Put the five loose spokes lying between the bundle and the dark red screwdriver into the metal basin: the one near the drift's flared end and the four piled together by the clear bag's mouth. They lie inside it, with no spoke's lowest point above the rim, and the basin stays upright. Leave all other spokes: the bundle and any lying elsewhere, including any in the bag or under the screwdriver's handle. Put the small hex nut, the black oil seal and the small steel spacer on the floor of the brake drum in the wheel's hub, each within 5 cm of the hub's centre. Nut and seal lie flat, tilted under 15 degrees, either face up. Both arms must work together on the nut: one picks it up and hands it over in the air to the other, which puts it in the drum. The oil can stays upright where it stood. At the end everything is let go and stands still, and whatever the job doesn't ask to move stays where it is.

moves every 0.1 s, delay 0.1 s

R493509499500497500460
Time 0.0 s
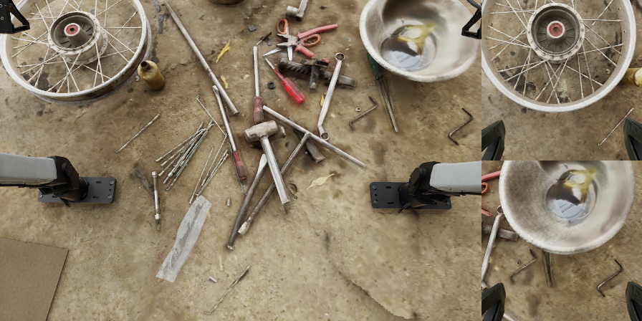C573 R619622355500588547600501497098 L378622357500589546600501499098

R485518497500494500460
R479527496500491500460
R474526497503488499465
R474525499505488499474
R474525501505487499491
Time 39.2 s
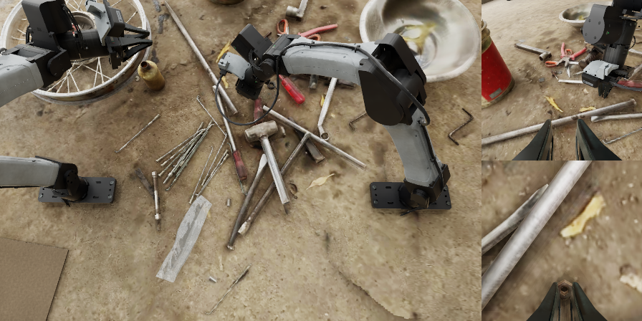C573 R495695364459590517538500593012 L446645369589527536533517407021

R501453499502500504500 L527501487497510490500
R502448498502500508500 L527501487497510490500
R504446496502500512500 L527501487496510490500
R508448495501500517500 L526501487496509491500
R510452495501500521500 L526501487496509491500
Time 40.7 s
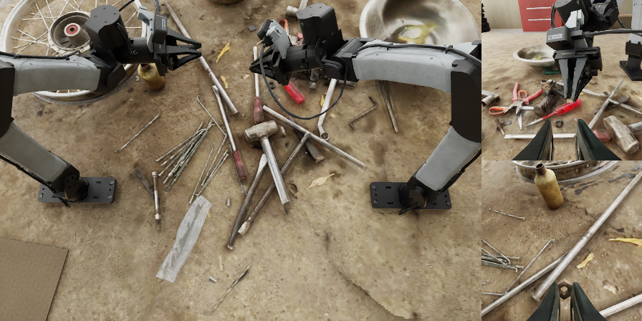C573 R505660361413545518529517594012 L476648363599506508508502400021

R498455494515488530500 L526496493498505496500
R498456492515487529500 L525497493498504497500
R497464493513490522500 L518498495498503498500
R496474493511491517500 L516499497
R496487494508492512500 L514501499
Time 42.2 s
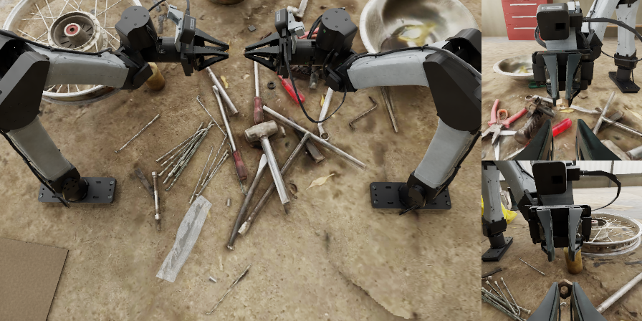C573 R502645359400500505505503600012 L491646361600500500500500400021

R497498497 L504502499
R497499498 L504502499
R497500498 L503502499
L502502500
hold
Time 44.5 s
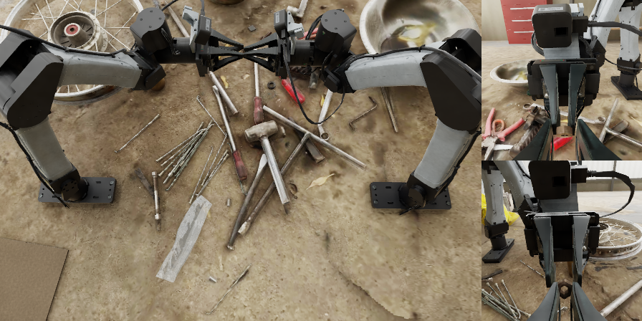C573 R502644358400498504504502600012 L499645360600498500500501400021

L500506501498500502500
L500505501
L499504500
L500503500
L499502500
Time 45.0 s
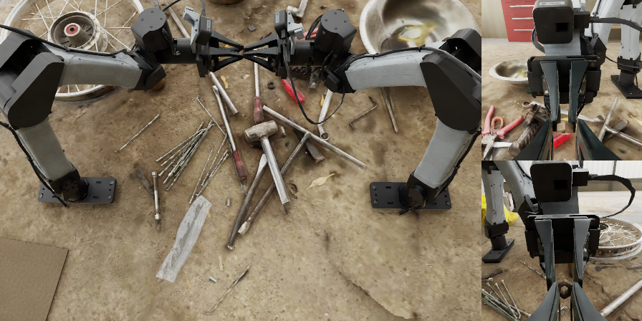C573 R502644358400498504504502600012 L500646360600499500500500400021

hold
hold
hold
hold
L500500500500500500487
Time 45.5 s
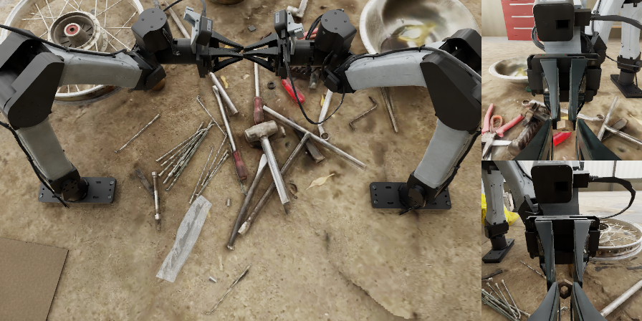C573 R502644358400498504504502600012 L500647360600500500500499400021

L500500500500500500487
L500500500500500500494
hold
hold
hold
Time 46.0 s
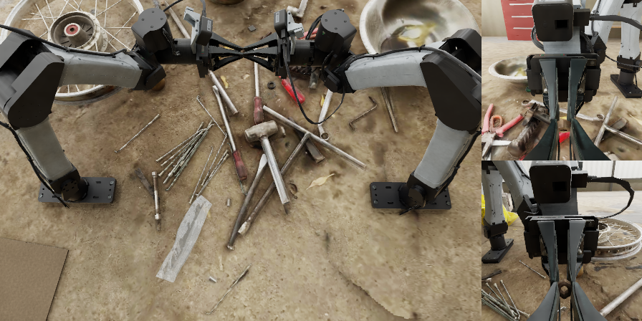C573 R502644358400498504504502600012 L500647360600500500500499400012

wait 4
R500500500500499500540
R500500500500499500540
R500499500500500500529
R500500501500500500507
R501500501
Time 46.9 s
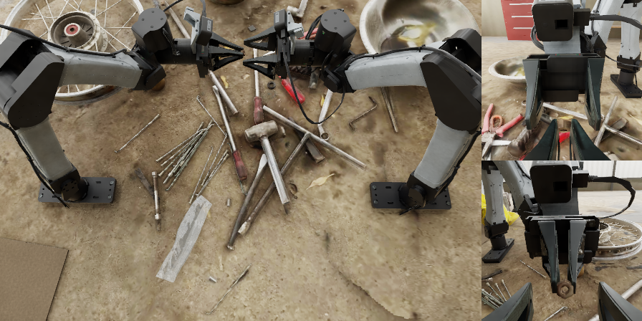C573 R501644358400498504504502600055 L500647360600500500500499400012

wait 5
R505500501 L493500500
R509500500 L486500501
R513500498 L476500501501498501500
R517500497 L466498503502497502500
R517500494501500499500 L459491504505495502500
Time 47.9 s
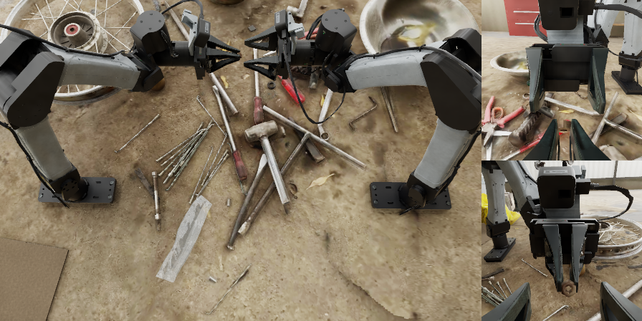C573 R503645358400499503503503600057 L496650361600503502502496400012

R514495490503500498500 L456485504507494503500
R509491485506499497500 L455488504508492505500
R507493482507498495500 L455493505507491508500
R502499478507498491500 L456499506506490510500
R499506474507497488500 L456502508506489512500
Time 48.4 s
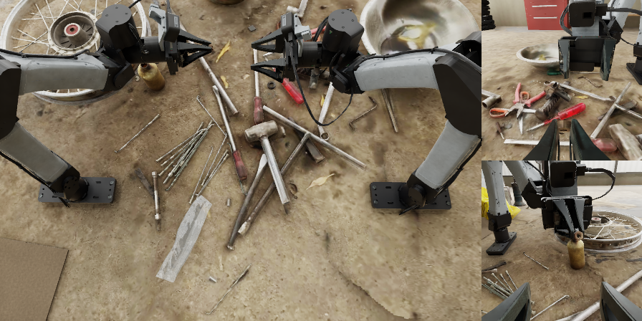C573 R506645356400503503503501600057 L479647365599508515514502401012

R494510469508496486500 L455505509505488514500
R492512469509496484500 L455507510505488515500
R491512472509496483500 L455509510505488516500
R490510475510496483500 L455512509504488517500
R490506477512495484500 L454513509503489519500
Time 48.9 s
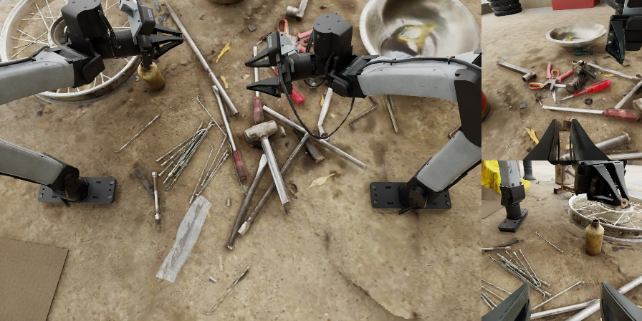C573 R501649344403522495494493600057 L460646371591523534532513406012

R491506477512494485500 L454511509502490519500
R492507478512494485500 L454508510502491520500
R492507478512493485500 L455503510503491520500
R492507479512492485500 L456502509503492521500
R492508479512492485500 L456503508502493521500
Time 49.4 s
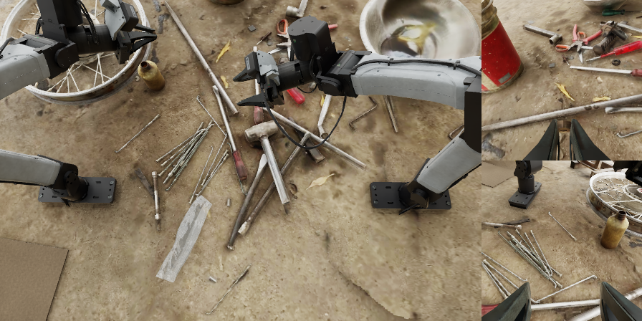C573 R495651335409539489481482597057 L442650377577543547542522412012

R493513480511491485500 L455503508501494522500
R493519479510491484500 L454504508500495522500
R494523480509490483500 L455505508499496522500
R494523480509490483500 L455509507497497522500
R494521481509489484500 L456513507494498523500
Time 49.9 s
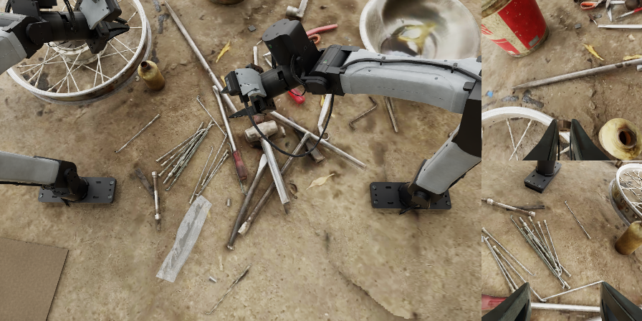C573 R490654327417554484466475590057 L424649383558560555544534417012

R495520481509489485500 L455514507493499523500
R496520481509488485500 L455513506492500523500
R496520481509487485500 L455512505491501522500
R496520481509487485500 L456512505490502522500
R497520481509487485500 L456512504489502521500
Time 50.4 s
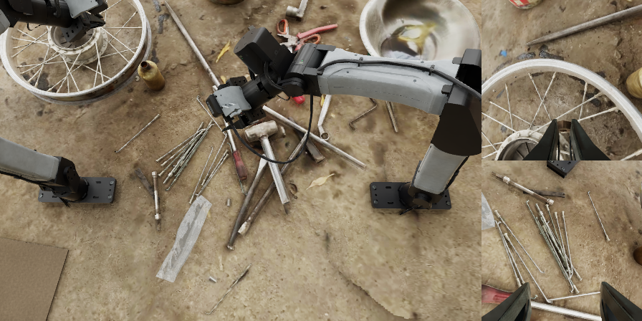C573 R485658321427566479451471582057 L408651389540576552538538416012

R498521480508486485500 L456513503487503520500
R498521481508486485500 L456514502486504520500
R499522481508485485500 L456514502485505519500
R500523481507485485500 L457515501483506518500
R501523481507485485500 L457515500482507517500
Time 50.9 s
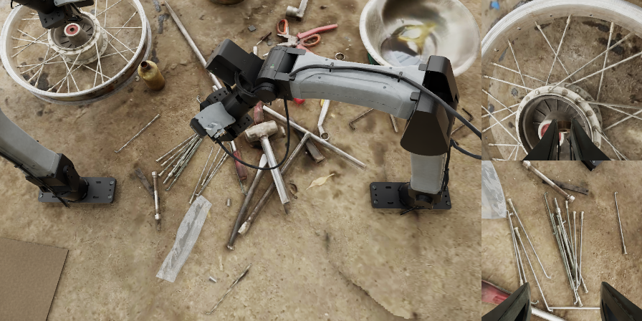C573 R480662314441577476434471569057 L391655396520589541529535411012

R501524481507485485500 L458516499481507516500
R502525481507484485500 L459518496479508514500
R503527482506484485500 L461518494479508513500
R507523486504488487500 L473514490483507509500
R510523489504490488500 L478515487483507507500
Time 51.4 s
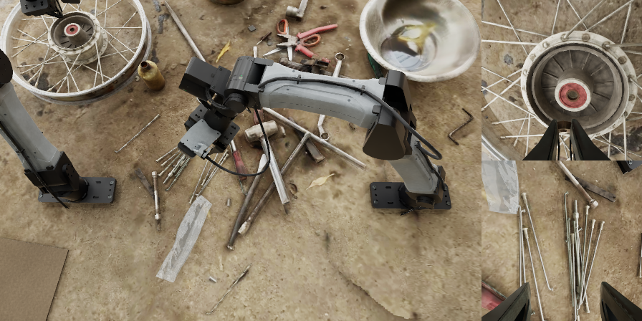C573 R475668308454585473420474554057 L375660402504597524518523404012

R511521490503492489500 L482513487484506505500
R507519491503492491500 L482513491486506504500
R507517491502493492500 L484514489487504503500
R508517492502494493500 L488514486488504501500
R508515493501495494500 L492511487490503501500
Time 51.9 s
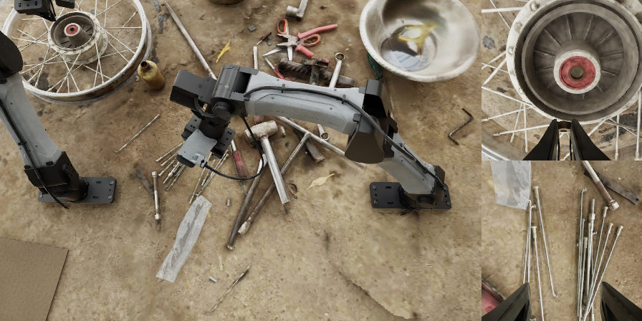C573 R475674306464589473414479546057 L367665404497599511511512401012

R507513495501496495500 L495510489491503500500
R506513495501496495500 L496510490492502500500
R506513495501496495500 L495511491493502499500
R506513494501496495500 L495511490493502499500
R506513494501496495500 L495510491493502499500
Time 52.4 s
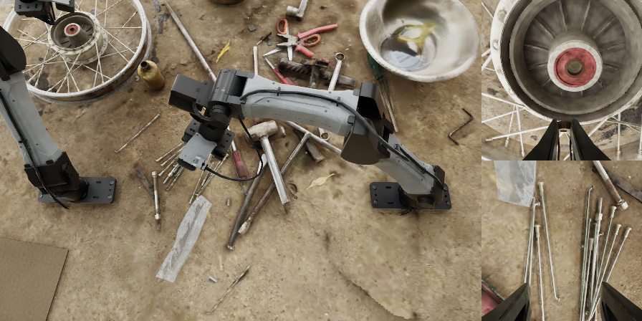C573 R475676305465590473413479544057 L365668404496600508509508401012

R506511494500497496500 L497508491493502499500
R506509495500498496500 L498506491494501499500
R507507496500498496500 L500504489495501499500
R507508496500498496500 L500503489495501498500
R507507496500498496500 L500503489495501498500
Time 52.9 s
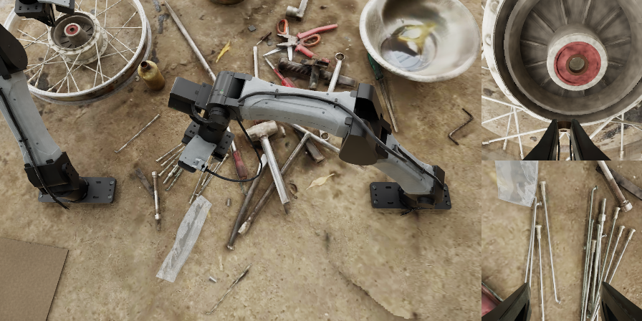C573 R474677305466590473412480543057 L364669404495600506508506401012

R507507496500498496500 L500502490495501498500
R506507496500498496500 L501502491496500498500
R505506497500499497500 L501502493497500499500
R503504498 L502502496
L502501497
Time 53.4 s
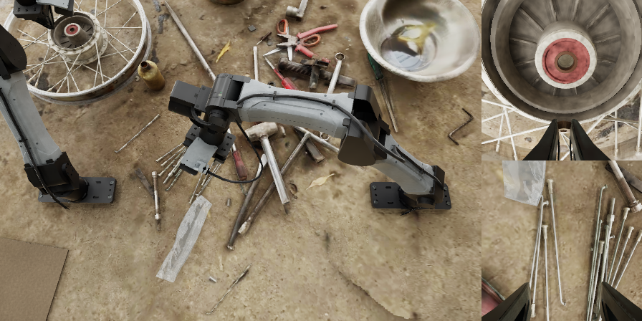C573 R476679304469591472411482541057 L364670402495600503508503400012

L502500498
hold
hold
hold
L501498501
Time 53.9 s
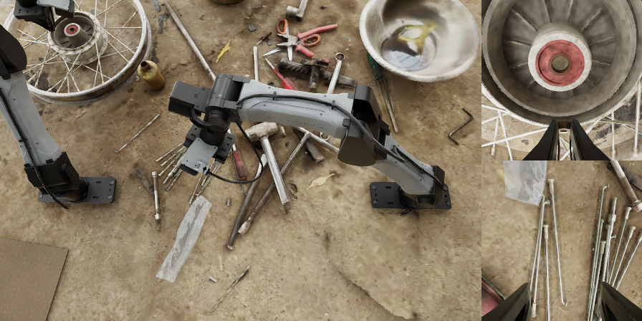C573 R476679304470591472411483541057 L364670401496600501508502400012

L501498501
L501498501
L501498501
R500498500
R500498500
R499497500
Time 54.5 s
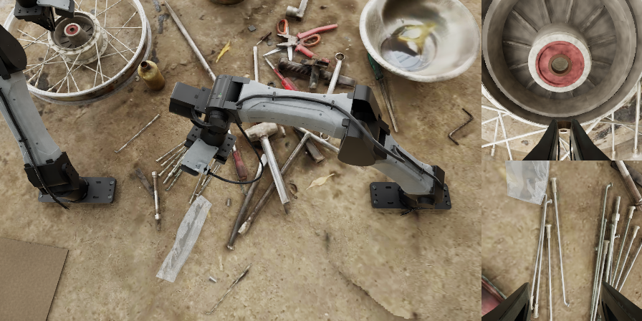C573 R477680304471591472410484541057 L364670401496600501508502400012

R498495501
R498495501
R498495501
R498495501
R498495501
R498495501
R498504499499500500500 L502500502500500500500
R498512497499500499500 L505501503499500499500
R498521495498500497500 L505503503
R499529494497500496500 L505507503
R501537492496500493500 L505515500496500499500
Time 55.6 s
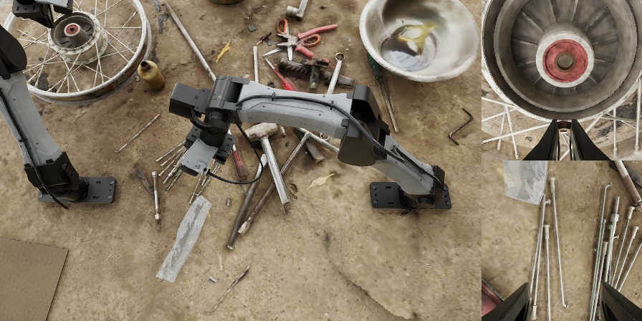C573 R476680304470591472410483541057 L364668402496600504508504400012

R502543492495500492500 L505518500496500499500
R503541492495500492500 L504518500496500499500
R502533493495501492500 L503520500496500500500
R501525494495501493500 L502520501
R501520494496501495500 L502519501
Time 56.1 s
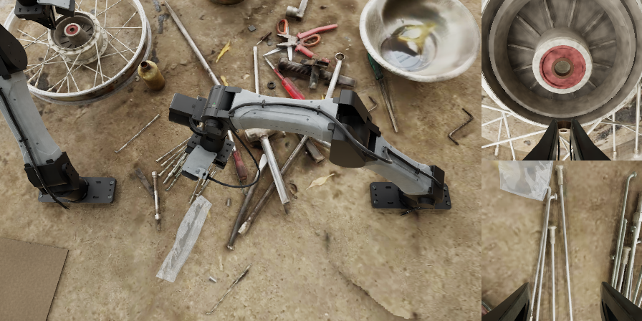C573 R475689303474592471410487541057 L365670402497600502507502400012

R506523493495501492500 L501517502
R508525492495501490500 L501514503
R507526493495501490500 L501514503
R509527492495501489500 L501514502
R511527492495501488500 L501513503
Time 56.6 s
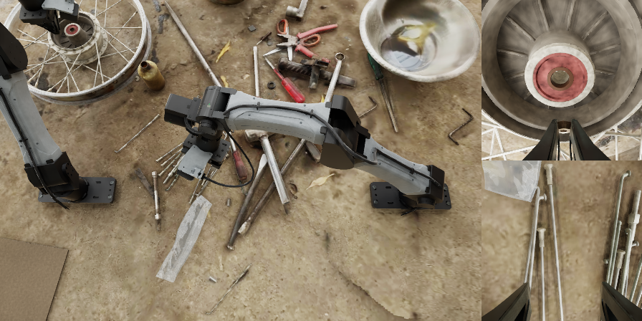C573 R473691303476592471409489541057 L365674401497600500507501400012

R510525492495501489500 L501512502
R512524492495501490500 L501509502
R514522492495501490500 L501507502
R513519492496501491500 L501505502
R510518493496501492500 L501504502
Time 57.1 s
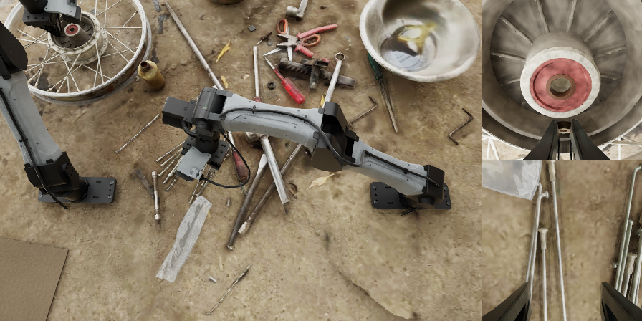C573 R474693303479593470409493541057 L365676401497600500507500400012

R509518494496501493500 L501504502
R509519494496501493500 L501504501
R510518494497501493500 L500504500
R506512495497500496500 L499504500
R503505496 L499504499
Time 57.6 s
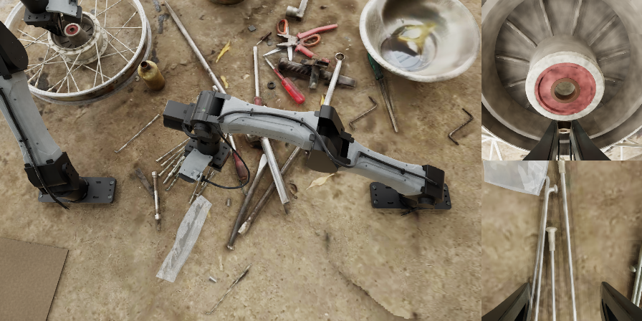C573 R475696302484593468409499542057 L366677402497600501507501400012

R501502497 L499503500
L499503499
L499502499
L499502499
L499503500
